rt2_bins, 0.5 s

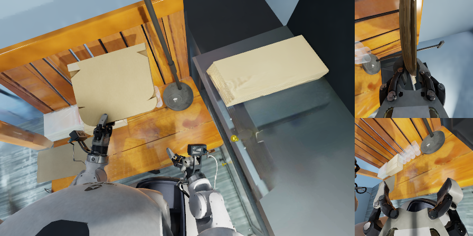R 300 -112 199, 84 42 -33, 18 -80 -58, 126. L 381 167 340, 97 -12 22, -23 -7 97, 16. Camera 139 -200 989, 34 13 -93, 6 -99 -12

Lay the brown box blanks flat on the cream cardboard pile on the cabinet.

0 162 202 192 253 120 128 0 128 128 128 128 128 128 255
